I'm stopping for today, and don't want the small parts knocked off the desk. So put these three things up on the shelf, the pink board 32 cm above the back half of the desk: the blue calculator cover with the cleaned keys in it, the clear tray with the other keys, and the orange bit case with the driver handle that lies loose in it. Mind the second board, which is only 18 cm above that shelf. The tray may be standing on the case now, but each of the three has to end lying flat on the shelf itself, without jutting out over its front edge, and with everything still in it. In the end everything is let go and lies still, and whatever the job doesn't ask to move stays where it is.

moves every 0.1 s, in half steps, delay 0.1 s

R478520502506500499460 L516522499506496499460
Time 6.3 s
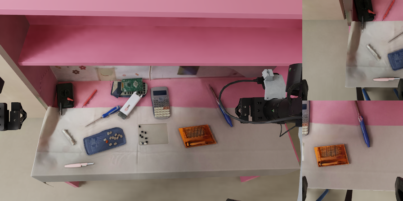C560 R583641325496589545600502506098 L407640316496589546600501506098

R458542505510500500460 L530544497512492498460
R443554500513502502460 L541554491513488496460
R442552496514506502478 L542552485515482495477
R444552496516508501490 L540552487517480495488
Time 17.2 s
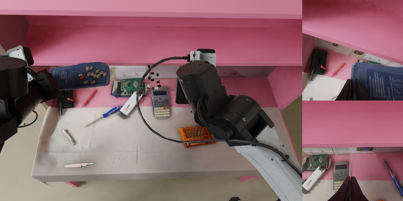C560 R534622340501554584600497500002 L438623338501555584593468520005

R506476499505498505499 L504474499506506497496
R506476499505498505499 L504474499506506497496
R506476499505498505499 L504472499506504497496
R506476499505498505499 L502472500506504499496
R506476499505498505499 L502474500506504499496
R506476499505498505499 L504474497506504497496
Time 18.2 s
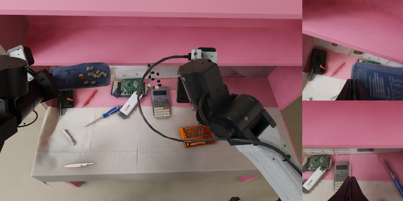C560 R534621341500554584600498501002 L438623338501555584593468520005

R504482497 L502474498506504497496
R504484497 L502474498506504497496
R506484497 L504474497506504497496
R506484497 L504474497506504497496
R504484497 L504474497506504497496
R504484497 L504474497506504497496
R504484497 L504474497506504497496
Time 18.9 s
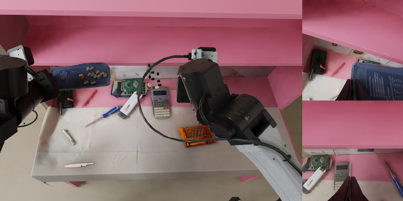C560 R534621341500554584600498501002 L438622338501554584593468520005

R504484497 L502480498504504497496
R504484497 L502482498
R504486497 L502482498
R504490497 L502482500
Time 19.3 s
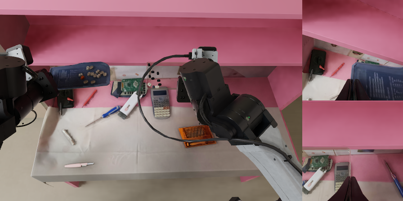C560 R534620341500554584600498501002 L438621338502554584592467519005

R504492497 L502484500
R502494498 L502486500
L502486500
L502486500
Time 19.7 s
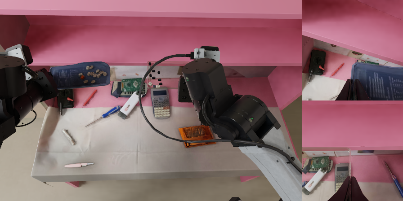C560 R535619340499553585600499501002 L438621338502554584592467519005

L500486500
L502486500
L500488500
L500490500
L500490500
R499502531 L499492529504500501496
R498506559 L498494559505498503496
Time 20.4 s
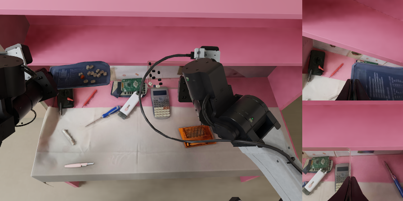C560 R535618341499553585600500501002 L438620338502553584592467519005

R495512564 L499500563
R486536573493498493499 L498512567501498504496
R482544580491496493499 L496510570
R486540569493496495499 L496502560
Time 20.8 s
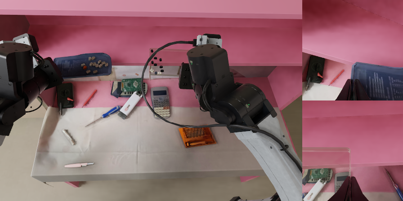C560 R536617351500550586600502499002 L438623349500554584593468521005

R485548568493496495499 L498516559504500501496
R486550571493494495499 L499520565
R488550561493496495499 L499518553
R487556565491496495499 L497528555
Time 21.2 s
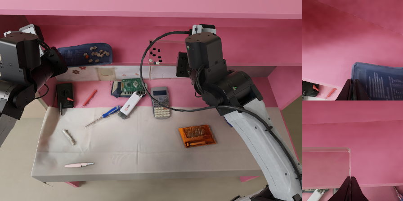C560 R535621362500550586600501499002 L437626360498552586592468521005

R485550566493496495499 L500518557
R489544555493496497499 L500508547
R489544551493496495499 L501506542
R488538547493496497499 L501498540
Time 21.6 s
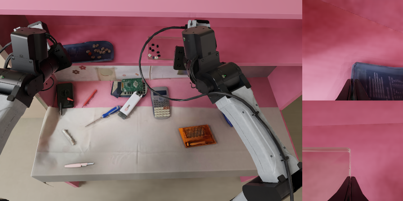C560 R535625370500551586600500500002 L437631368498554584593469522005

R490534544495498497499 L499496541
R490542538493498497499 L500504533
R491542532493498497499 L501506526
R493540528493498497499 L501510520
